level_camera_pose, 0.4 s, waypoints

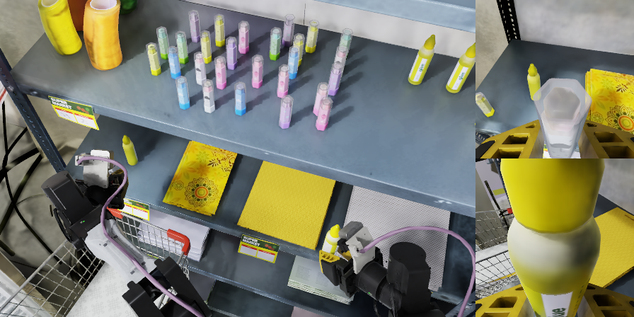R 182 865 384, -61 39 69, 76 3 65, 28. L -283 902 591, 16 38 91, 99 -6 -15, 23. Camera 1124, 0 82 57, 100 0 0
R546716346439539569576503565028 L429725398516538591599494485023

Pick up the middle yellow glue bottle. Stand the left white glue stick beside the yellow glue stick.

R528731356418535545548501587018 L419742410499536593600499502013
